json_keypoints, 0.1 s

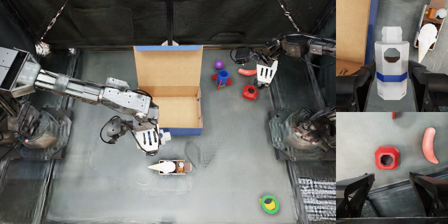R 196 -345 81, 0 -1 -100, 95 -32 0, 60. L -47 53 117, 0 2 -100, -98 -20 0, 48. Camera -295 -15 828, 43 2 -90, 1 -100 -2
{"right": {"points": [196.5, -344.3, 201.3, 158.5, -332.5, 81.3, 234.1, -358.0, 81.4]}, "left": {"points": [-47.0, 51.3, 237.2, -80.3, 46.5, 117.1, -13.7, 60.0, 117.4]}}

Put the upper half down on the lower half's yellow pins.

{"right": {"points": [196.4, -344.2, 201.3, 158.2, -332.4, 81.3, 234.1, -358.0, 81.3]}, "left": {"points": [-77.3, 22.2, 232.2, -104.1, 19.9, 112.2, -50.7, 26.1, 112.2]}}
